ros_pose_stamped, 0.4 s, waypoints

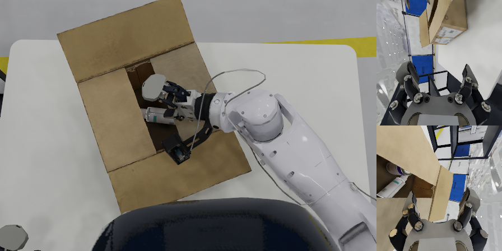R 547 76 232, 30 88 -37, 25 31 92, 107. L 270 332 229, 82 -45 -36, -42 -3 -91, 107. Camera 247 17 1089, 27 -2 -96, -6 -100 0
right_pose: {position: {x: 0.5468, y: 0.0763, z: 0.2324}, orientation: {x: 0.193, y: 0.806, z: 0.556, w: 0.055}}
right_gripper: {position: 0.1068}
left_pose: {position: {x: 0.2698, y: 0.3325, z: 0.2291}, orientation: {x: -0.498, y: 0.657, z: -0.517, w: 0.230}}
left_gripper: {position: 0.1068}

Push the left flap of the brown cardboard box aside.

right_pose: {position: {x: 0.5535, y: 0.1302, z: 0.1899}, orientation: {x: 0.192, y: 0.806, z: 0.557, w: 0.055}}
left_pose: {position: {x: 0.2694, y: 0.3336, z: 0.2294}, orientation: {x: -0.498, y: 0.657, z: -0.517, w: 0.230}}
